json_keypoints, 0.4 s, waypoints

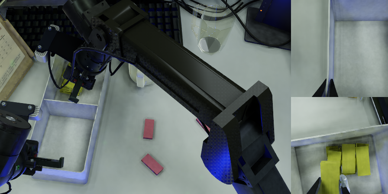R 421 110 77, 18 43 -89, 96 -28 5, 19. L 260 189 60, 56 -8 -83, -14 -99 0, 2. Camera -5 -5 711, 51 -4 -86, -1 -100 4
{"right": {"points": [399.7, 58.6, 183.8, 402.1, 115.6, 76.4, 439.4, 104.5, 78.4]}, "left": {"points": [193.3, 198.1, 158.8, 258.8, 177.7, 59.8, 261.9, 199.6, 59.7]}}

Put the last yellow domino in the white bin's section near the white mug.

{"right": {"points": [401.4, 65.4, 172.7, 412.6, 121.7, 66.4, 438.5, 112.7, 68.0]}, "left": {"points": [193.2, 198.2, 158.8, 258.8, 178.7, 59.7, 261.6, 198.8, 59.6]}}
